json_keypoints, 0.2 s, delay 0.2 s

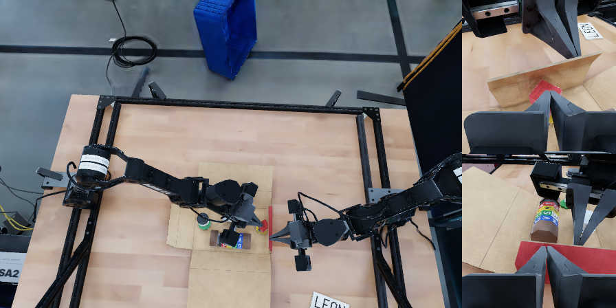R -96 -116 80, -10 87 -47, 99 11 0, 0. L -55 -74 59, -27 -83 -49, -95 32 -2, 0. Camera -224 7 992, 38 1 -92, 5 -100 1
{"right": {"points": [-84.2, -221.0, 136.8, -105.8, -117.2, 79.9, -85.9, -115.0, 79.8]}, "left": {"points": [-22.1, 24.8, 118.0, -64.5, -71.2, 58.9, -45.6, -77.6, 59.2]}}

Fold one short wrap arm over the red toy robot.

{"right": {"points": [-84.5, -205.8, 127.1, -105.9, -101.8, 70.4, -86.0, -99.6, 70.4]}, "left": {"points": [-22.3, 26.3, 113.1, -64.6, -68.4, 51.8, -45.6, -74.8, 52.0]}}
